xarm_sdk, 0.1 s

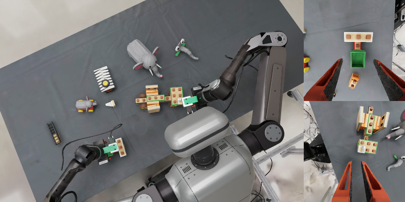R 246 -130 229, 16 29 -94, 96 -28 7, 21. L 258 339 117, -3 -19 -98, -98 20 -1, 71. Camera 151 139 1281, 18 -10 -98, -49 -87 0
right.set_servo_cartesian([246.3, -129.5, 228.9, 175.6, -18.9, 75.0])
right.set_gripper_position(180)
left.set_servo_cartesian([258.2, 339.0, 116.7, -179.7, -11.1, -101.5])
left.set_gripper_position(611)

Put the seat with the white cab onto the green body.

right.set_servo_cartesian([246.4, -129.6, 228.8, 175.6, -18.9, 75.0])
left.set_servo_cartesian([254.4, 342.7, 112.7, -180.2, -10.4, -101.0])
left.set_gripper_position(624)
